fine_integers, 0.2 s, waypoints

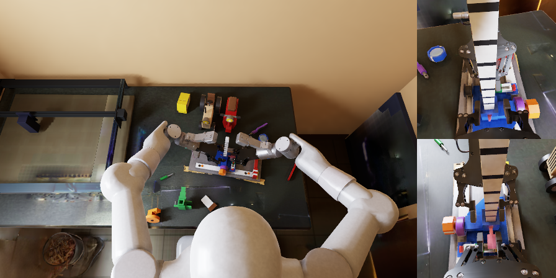R 470 -56 67, 12 74 -66, 99 -16 -1, 18. L 478 -8 67, -16 -85 -51, -98 18 0, 35. Camera 36 52 1191, 42 0 -91, 0 -100 0
47007,-5615,6703,-18747,-15801,-8401,1848,47751,-837,6697,14192,-16969,8084,3550

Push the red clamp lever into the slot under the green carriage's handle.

46957,-8045,8661,-18805,-15725,-8476,1802,46432,3631,8836,14346,-16836,8189,3653
